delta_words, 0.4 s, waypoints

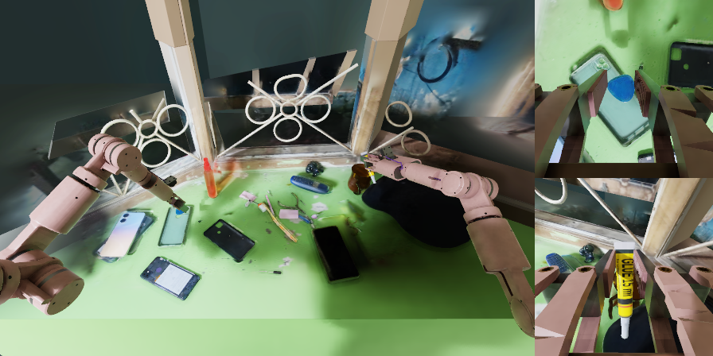R 340 519 698, -20 44 88, 94 -15 29, 20. L -285 616 566, 22 92 31, 82 0 -57, 31. Base. Camera 700, 0 66 75, 100 0 0

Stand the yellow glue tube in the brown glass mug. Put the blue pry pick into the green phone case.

R right 21 up 11 away 44 tipaway 16 cw 12 tipleft 9 close 20 L left 36 down 17 away 9 ccw 1 close 5 B500500500
